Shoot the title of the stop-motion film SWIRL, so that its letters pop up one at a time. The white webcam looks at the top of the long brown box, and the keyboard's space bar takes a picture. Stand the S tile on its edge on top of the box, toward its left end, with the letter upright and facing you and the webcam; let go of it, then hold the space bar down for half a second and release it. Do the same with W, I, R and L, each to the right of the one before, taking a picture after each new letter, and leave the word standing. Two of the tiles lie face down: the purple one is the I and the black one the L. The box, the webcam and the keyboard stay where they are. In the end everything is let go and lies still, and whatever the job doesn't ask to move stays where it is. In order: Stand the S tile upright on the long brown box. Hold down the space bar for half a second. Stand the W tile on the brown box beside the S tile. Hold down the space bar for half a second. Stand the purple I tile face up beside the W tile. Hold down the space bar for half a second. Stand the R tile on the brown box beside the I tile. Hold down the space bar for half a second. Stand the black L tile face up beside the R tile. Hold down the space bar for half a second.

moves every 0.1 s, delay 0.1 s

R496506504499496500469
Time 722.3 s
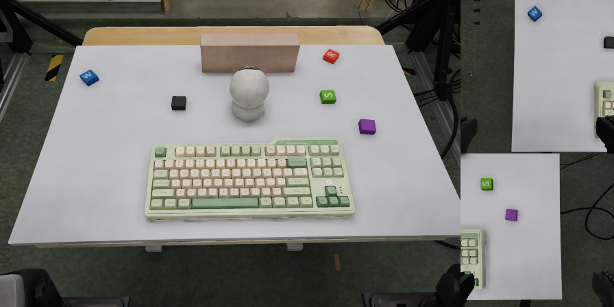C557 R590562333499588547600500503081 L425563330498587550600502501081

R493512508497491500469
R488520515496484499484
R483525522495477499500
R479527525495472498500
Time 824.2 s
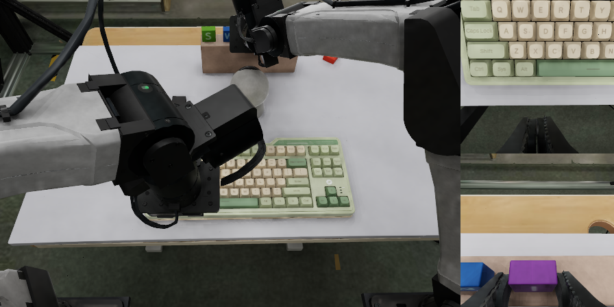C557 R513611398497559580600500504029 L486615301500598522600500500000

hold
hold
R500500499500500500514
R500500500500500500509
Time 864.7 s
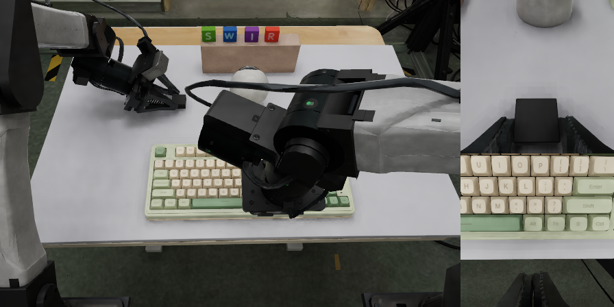C557 R518613303499598520600500503000 L472633369585553499499500400029

L489480494500496520490
L485480492500495525490
L480483488499493527490
L476488484498492528490
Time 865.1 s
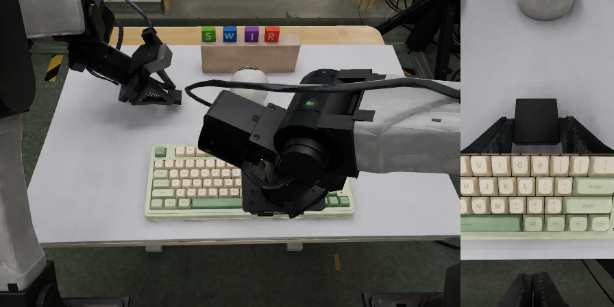C557 R518613303499598520600500503000 L470628368572569502502501400029

L472492481496491529490
L470493481496490529490
L468493480496490529490
L466493478496489529490
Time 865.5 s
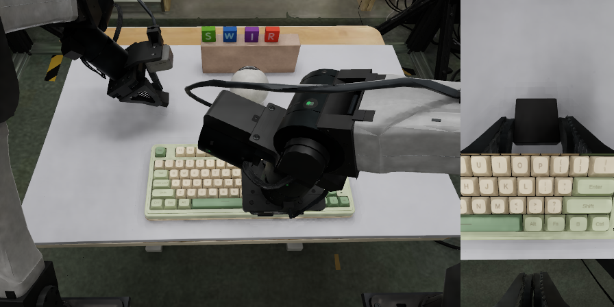C557 R518613303499598520600500503000 L463626363550586504508499400029

L465493477496489529490
L465492477495489529490
L465492477495489528490
L465492476495488528490
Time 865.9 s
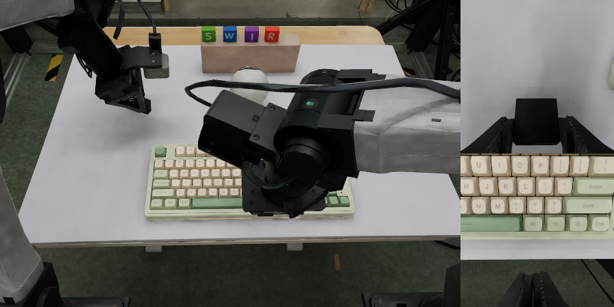C557 R518613303499598520600500503000 L455625357525597502517498401029

L465492476495488527490
L465491475495488527490
L465491476495488527490
L465492475495488527490
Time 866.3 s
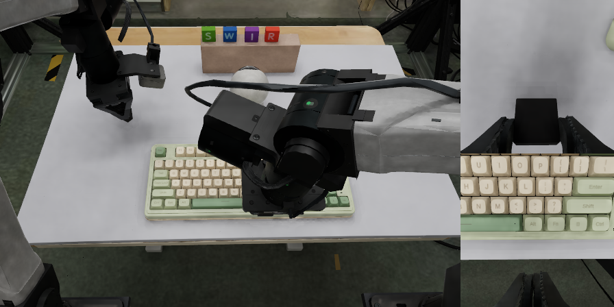C557 R518613303499598520600500503000 L447624351501600497526497404029

L465492475494488526490
L466492475494488526490
L466494476493487526490
L467497477492487526490
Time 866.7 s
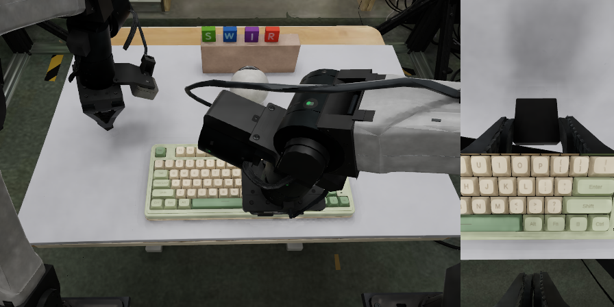C557 R518613303499598520600500503000 L440623346479597490537498407029

L469502479492487524490
L472507483492489522490
L477506487494491518490
L483506491495494513490
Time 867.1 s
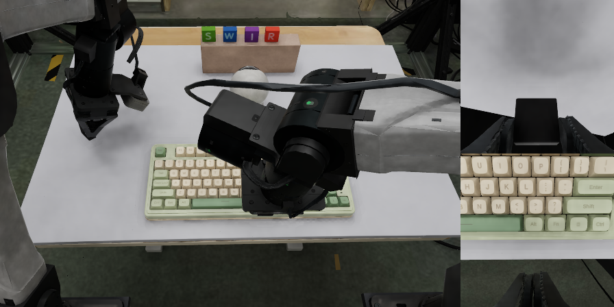C557 R518613303499598520600500503000 L433625341463591479547499411029

L489506494496496509490
L492506495497497507490
L493507496497498506490
L493507497497498506490
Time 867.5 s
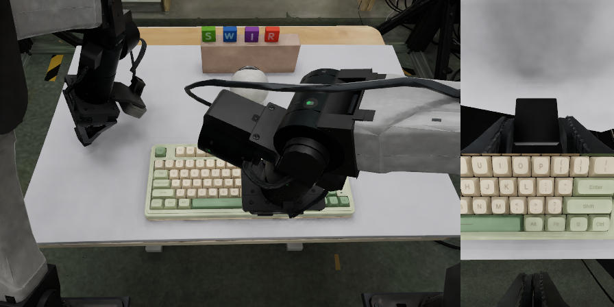C557 R518613303499598520600500503000 L432627340460588476549499413029

L494508497497498505490
L494506497497499505490
L495502498498499504490
L495499499499500504490
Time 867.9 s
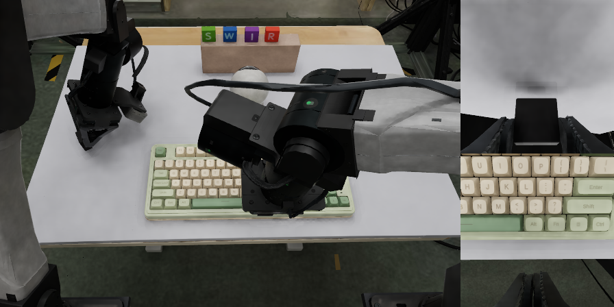C557 R518613303499598520600500503000 L431630340459587473551497414029

L495498499499500504490
L495499498499500504490
L495499497499500504490
L495499497499500503490
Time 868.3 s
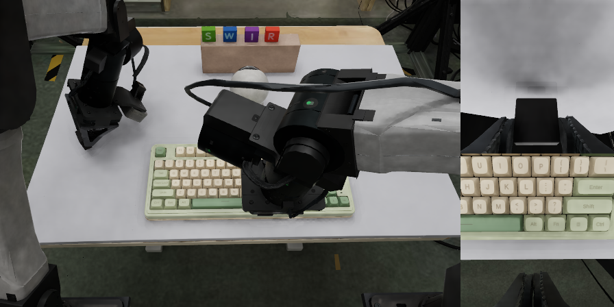C557 R518613303499598520600500503000 L431629340457587473551498414029

L496499497
L498500497
L499501497
L499501498
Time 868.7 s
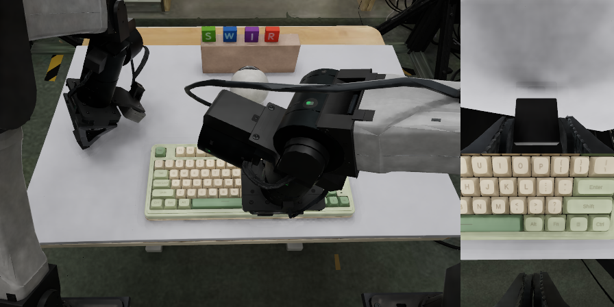C557 R518613303499598520600500503000 L430629340456586473551499414029

L499501498
L500501498
L500501498
L500501498
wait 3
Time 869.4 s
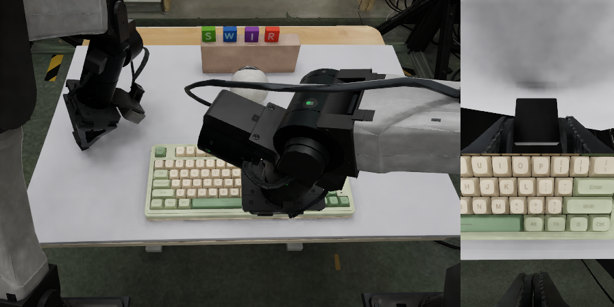C557 R518613303499598520600500503000 L430629339456585472551498414029

hold
L500505500
L500510500
L500513501
L501514504
L501510506503500499490
L501505506503500499490
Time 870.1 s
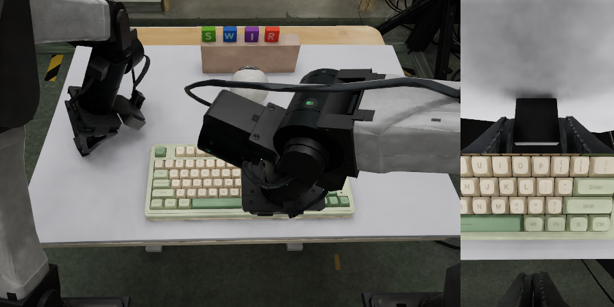C557 R518613303499598520600500503000 L430632338455584470551496414029

L501503506503500499490
L501503506503500499490
L501504506503500499522
L502503506503500499522
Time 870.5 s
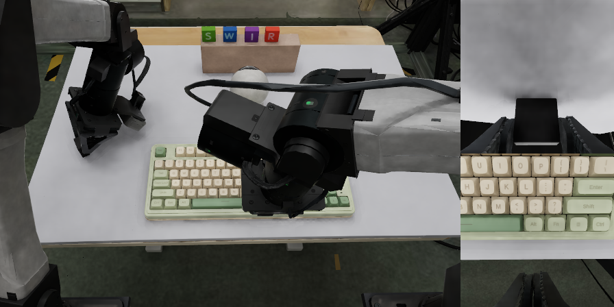C557 R518613303499598520600500503000 L430632338455584470551497414035

L502503506503500499516
L501502503
hold
hold
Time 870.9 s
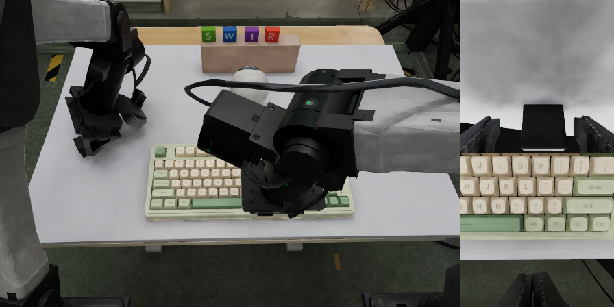C557 R518613303499598520600500503000 L430633340456585473551499414050

L501492499500500498518
L501483499501500497518
L502485502504501493510
L504487505507502489500
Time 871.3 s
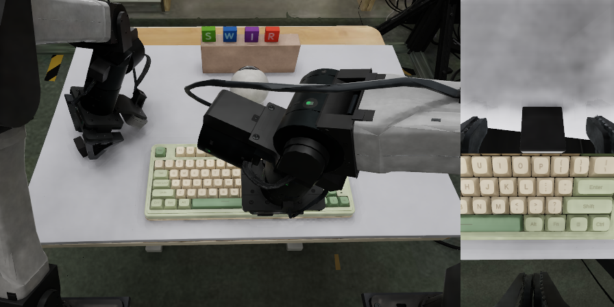C557 R518613303499598520600500503000 L431634339457586472550497414068

L503487507511502484500
L502488508515502480500
L502489510518502477500
L504489512520503475500
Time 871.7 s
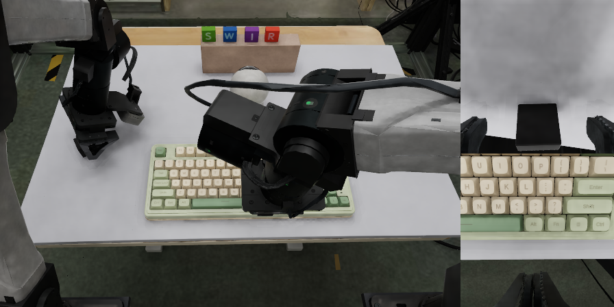C557 R518613303499598520600500503000 L430632338471594480550497414068

L505489515521504474500
L506489516521505474500
L507489517522505474500
L507488516522505474500
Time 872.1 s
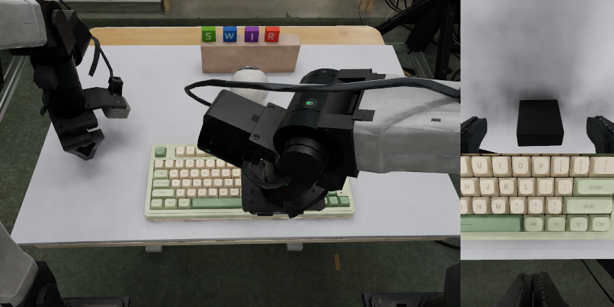C557 R518613303499598520600500503000 L429632338495600494550497414068

L508486516523505474500
L508484516523506473500
L509483516524506473500
L509482515524506473500
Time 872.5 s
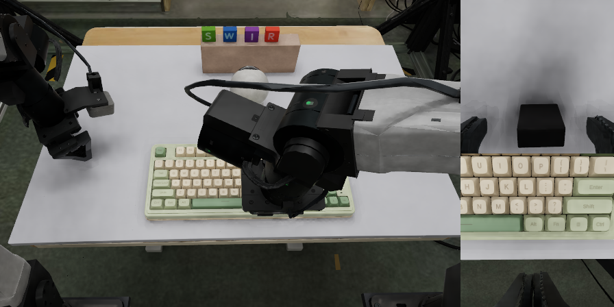C557 R518613303499598520600500503000 L429632338520598508550497413068

L509482513524506473500
L509480512524506474500
L508480511524505474500
L507479511525504475500
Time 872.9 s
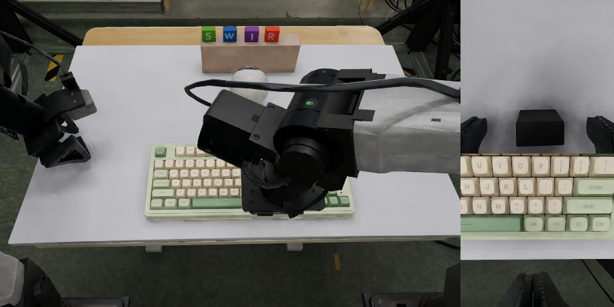C557 R518613303499598520600500503000 L429632338543588521549497413068

L506479511525504476500
L505480511525504476500
L504486511524504477500
L502494509523503477500
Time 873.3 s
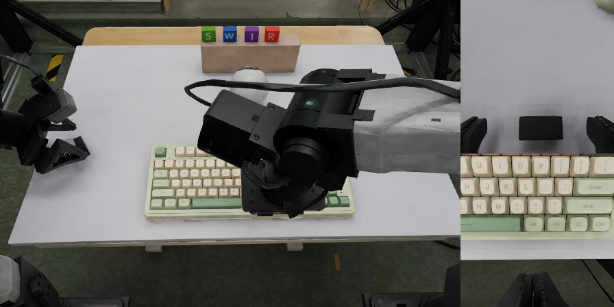C557 R518613303499598520600500503000 L429630339561571536549501413068

L503498506517502482482
L502497506513501487482
L502495506510501492490
L500496505508500493500
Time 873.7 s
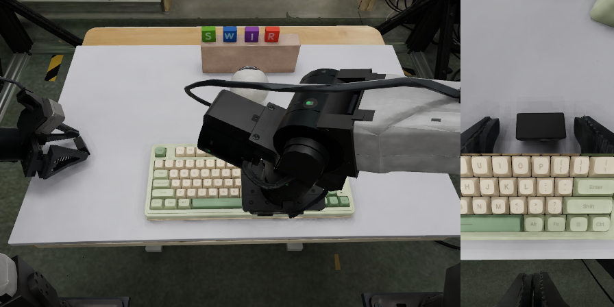C557 R518613303499598520600500503000 L429633338570559540549501413051

L499498503506499494500
L499500502505499494500
L499499501504499495500
L500497502505499496500
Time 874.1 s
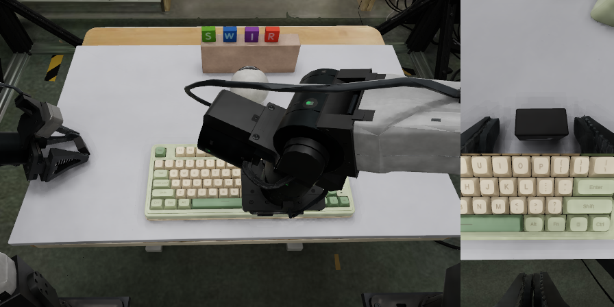C557 R518613303499598520600500503000 L429635338572556541550499413051

L500494503505500496500
L500494503505500497500
L500494503504500497500
L499494503504500498500
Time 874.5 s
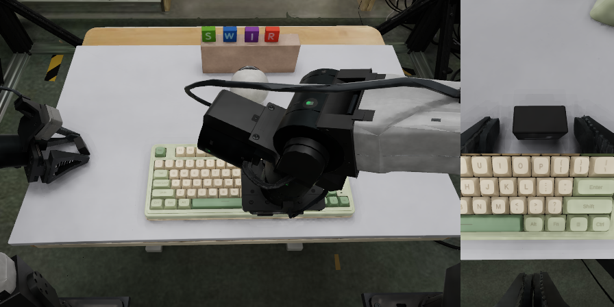C557 R518613303499598520600500503000 L429635338573555542550500413051

L499494503503499498500
L500494503503499498500
L500495503503500498500
L500496503
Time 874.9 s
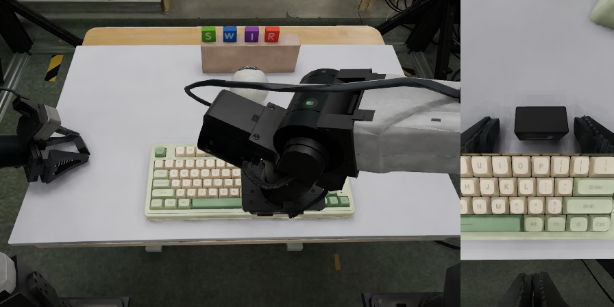C557 R518613303499598520600500503000 L429635338573553543550501414051

L499497502
L499498502
hold
hold
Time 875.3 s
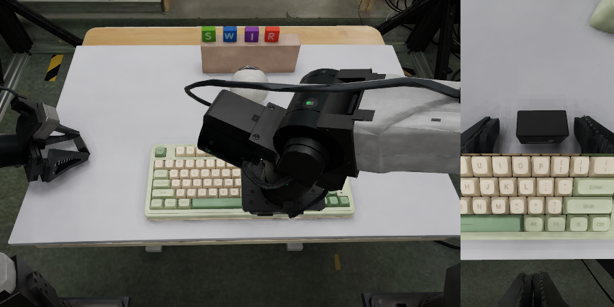C557 R518613303499598520600500503000 L429634338574551544550502413051

hold
hold
hold
hold
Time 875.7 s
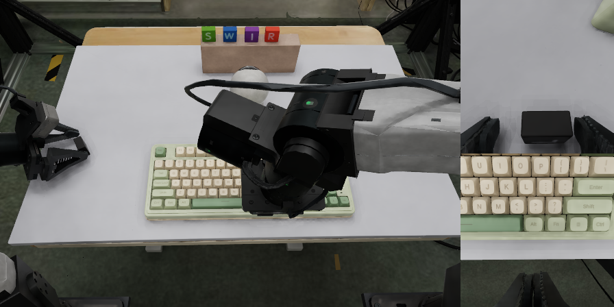C557 R518613303499598520600500503000 L429634339574551544550502414051

L500501499499500500471
L500501499499500500471
L500501499499500500484
L500501499499500500492
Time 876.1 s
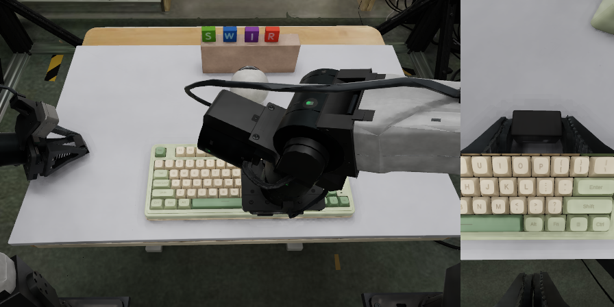C557 R518613303499598520600500503000 L429634339574551544550502413029

L500501500500500500493
L500501500500500501493
L500490500
L500478500
L499480499495499506490
L497485498492499512490
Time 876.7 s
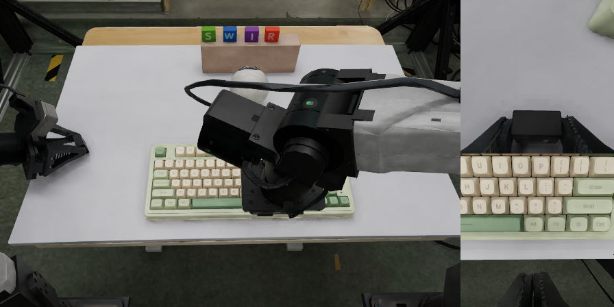C557 R518613303499598520600500503000 L429631339574552543550500414029

L497493497488499518490
L498500497485499521490
L497503497484498524490
L494503497484497526490
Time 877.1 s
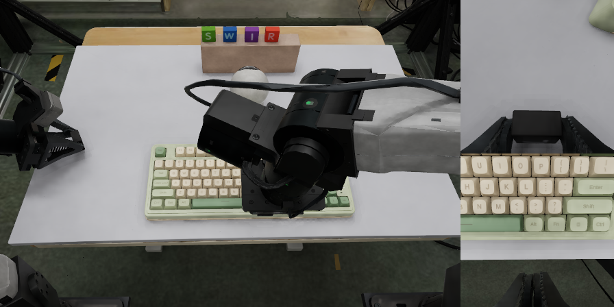C557 R518613303499598520600500503000 L429630338564568535549499413029

L492502497484497528490
L490501498485496528490
L489500498485496529490
L488500497486495529490
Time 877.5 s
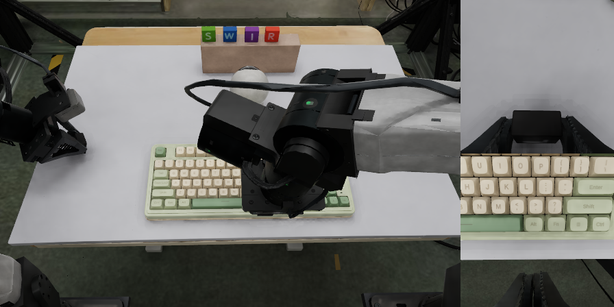C557 R518613303499598520600500503000 L430632338546586522548497412029

L488499496486495529490
L487497496486495530490
L487495496486495530490
L487495495486494530490
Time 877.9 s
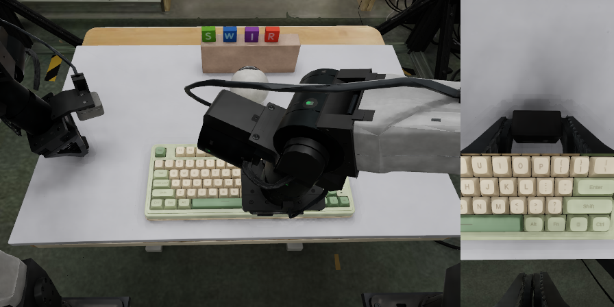C557 R518613303499598520600500503000 L429632337523597509548497412029

L487498492485494530490
L487500489484494529490
L487499490484495529490
L488497492486495529490
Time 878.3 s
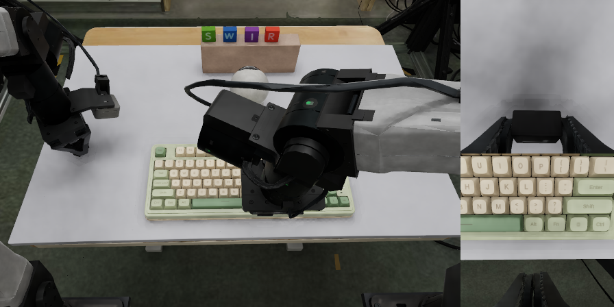C557 R518613303499598520600500503000 L429632336498600494550496413029

L488495493486496529490
L489494493486497529490
L489494494487497528490
L489494495488498528490
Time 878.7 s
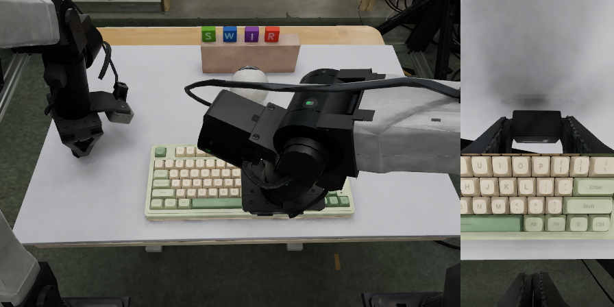C557 R518613303499598520600500503000 L430632336476595480551494414029

L491495497491499522490
L492495499495499517490
L494496501498500512490
L495496503499500510490
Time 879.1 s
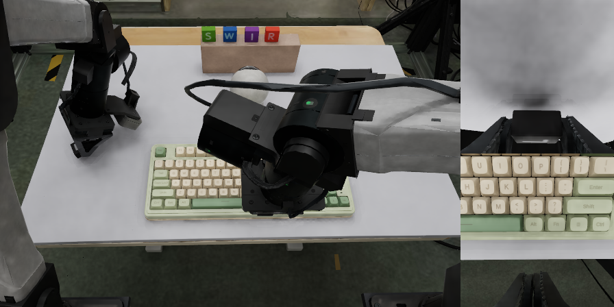C557 R518613303499598520600500503000 L429633336464589472552495415029

L498498505499501508490
L498499505500501508490
L497498502500501507490
L496496500500501506490
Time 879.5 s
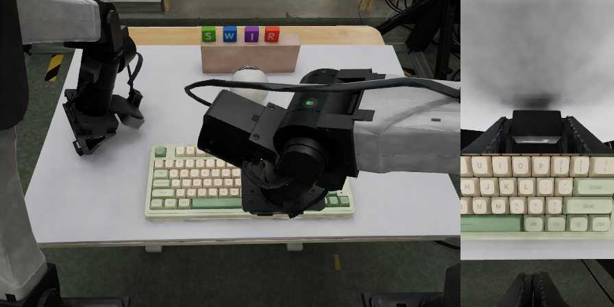C557 R518613303499598520600500503000 L430633338461588472552495414029

L495496500500501506490
L495496500500501506490
L495496500500501506490
L496497500500501505490
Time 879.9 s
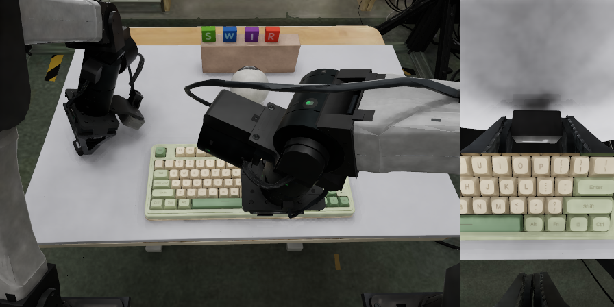C557 R518613303499598520600500503000 L430633338459587472551497414029

L497498500500500503490
L498499500
hold
hold
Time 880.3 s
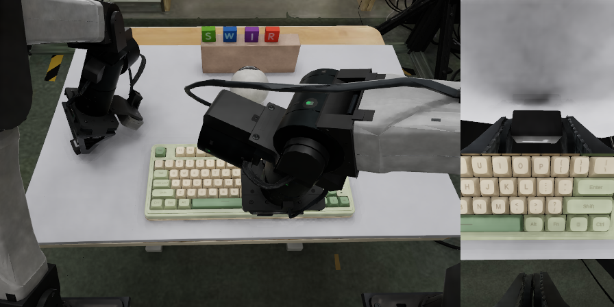C557 R518613303499598520600500503000 L429632338457586472551498414029

hold
hold
L501505500499500502490
L501509499498500504490
L501512500498500503490
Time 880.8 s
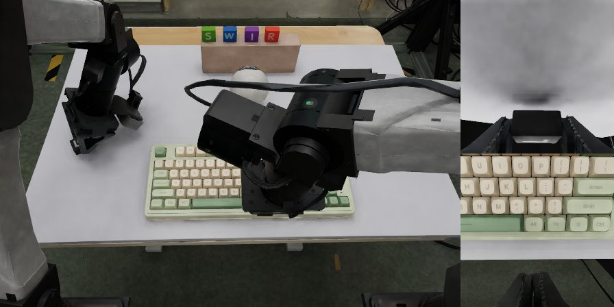C557 R518613303499598520600500503000 L429633338455585471551498414029

L501512500
L500506501
L500503502
L500503502
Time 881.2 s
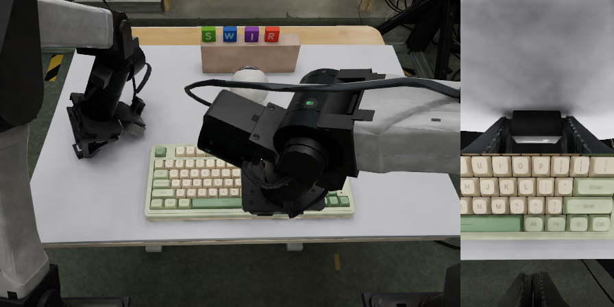C557 R518613303499598520600500503000 L429635337454583469551497414029

L500503502
L500503502501500500522
L500503502501500500522
L500503501501500500516
hold
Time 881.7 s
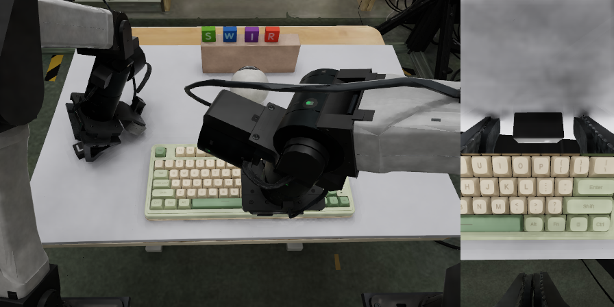C557 R518613303499598520600500503000 L429636338454584470551498414050

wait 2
L502490499
L503479500
L504471498499496500500
L505465495498493500500
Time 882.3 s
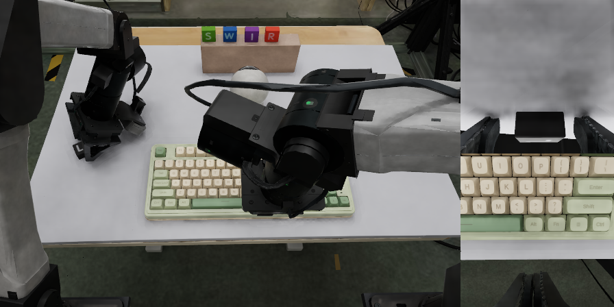C557 R518613303499598520600500503000 L429634338453583470552498414050

L506469491498485499500
L506477486498479498500
L506483487498474497500
L505488489498472497500
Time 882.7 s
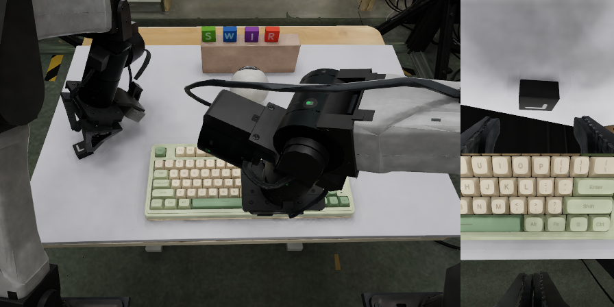C557 R518613303499598520600500503000 L432628338459584466563500423050

L503491492499471497500
L503493492499471497500
L504492493500472497500
L504492495501472496500
